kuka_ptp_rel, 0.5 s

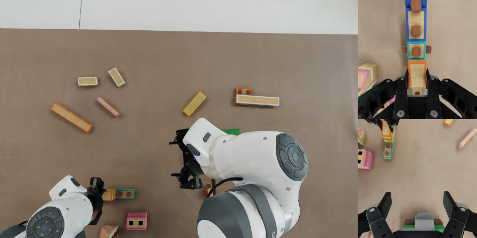R joints 11 -5 22 -121 37 128 -80, 437 2 231, -4 52 -85, 100 7 0, 80. L joints -2 -31 -33 -160 -23 132 -100, 311 239 61, 0 0 -100, 100 -3 0, 32. Camera 452 1 864, 15 -2 -99, 0 -100 2

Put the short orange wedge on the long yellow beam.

R: GRIP(79.3)
L: PTP_REL {A1 0.10, A2 -0.01, A3 -0.07, A4 -0.04, A5 -0.07, A6 0.03, A7 0.08}
L: GRIP(0.2)
